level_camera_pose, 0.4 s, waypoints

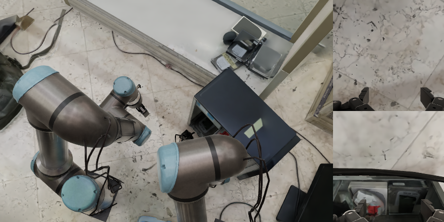R 153 1331 268, 44 81 40, -67 0 75, 87. L -128 1311 427, 9 99 7, -66 1 75, 84. Camera 1436, 0 96 30, 100 0 0
R538833317544581540433500575087 L468828357509599507434501575084

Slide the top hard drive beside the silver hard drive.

R538831316544580540433500575088 L468828357508599507434500575084
